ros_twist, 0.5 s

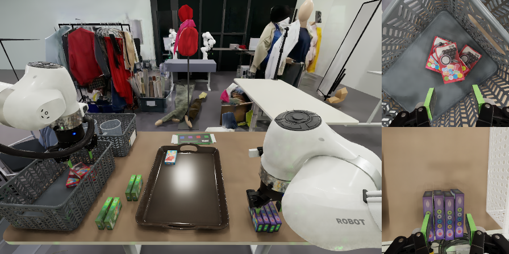R 304 -234 59, 17 -13 -98, 1 -99 13, 58. L 452 407 112, 11 14 -99, 76 -65 -1, 58. Camera -17 0 532, 86 0 -51, 1 -100 0

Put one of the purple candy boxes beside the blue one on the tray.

right_twist: {linear: {x: -0.001, y: 0.062, z: 0.001}, angular: {x: 0.00, y: 0.00, z: 0.00}}
right_gripper: {position: 0.058}
left_twist: {linear: {x: 0.000, y: 0.000, z: 0.000}, angular: {x: 0.00, y: 0.00, z: 0.00}}
left_gripper: {position: 0.058}
